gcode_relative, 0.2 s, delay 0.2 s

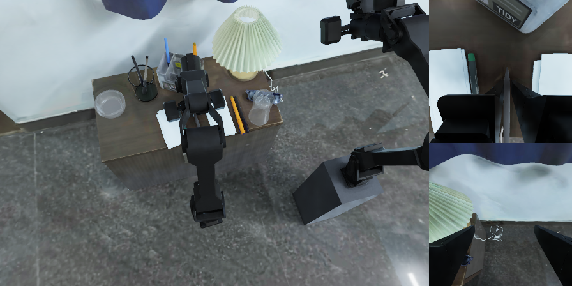R 353 -232 284, 77 -2 -64, 0 -100 2, 86. L 335 193 13, 18 0 -98, 3 -100 0, 10. Camera -165 266 900, 39 -11 -91, -26 -97 1

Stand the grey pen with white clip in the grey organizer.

T2 G91 G1 X0.0 Y0.2 Z0.0 A0.0 B0.0 C0.0 S0.0
